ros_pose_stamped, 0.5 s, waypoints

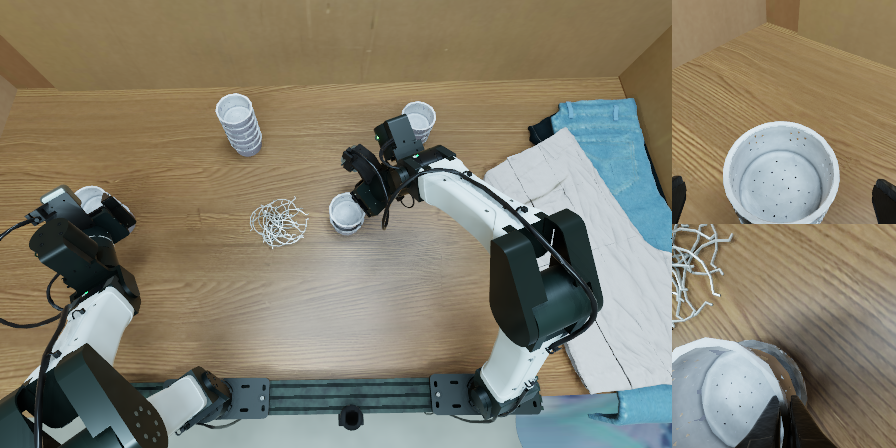R 389 -28 80, 15 47 -87, 73 -65 -22, 6. L 334 489 158, 75 54 -39, 59 -81 0, 90. Camera 75 32 801, 33 -2 -94, -2 -100 1
right_pose: {position: {x: 0.3891, y: -0.0275, z: 0.0803}, orientation: {x: -0.892, y: -0.374, z: -0.166, w: 0.193}}
right_gripper: {position: 0.0055}
left_pose: {position: {x: 0.3337, y: 0.4893, z: 0.1578}, orientation: {x: -0.792, y: -0.257, z: -0.527, w: 0.170}}
left_gripper: {position: 0.0901}

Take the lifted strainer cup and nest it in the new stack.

right_pose: {position: {x: 0.3866, y: -0.0291, z: 0.0661}, orientation: {x: -0.895, y: -0.372, z: -0.149, w: 0.194}}
right_gripper: {position: 0.0000}
left_pose: {position: {x: 0.3551, y: 0.5042, z: 0.1350}, orientation: {x: -0.794, y: -0.255, z: -0.525, w: 0.170}}
left_gripper: {position: 0.0909}
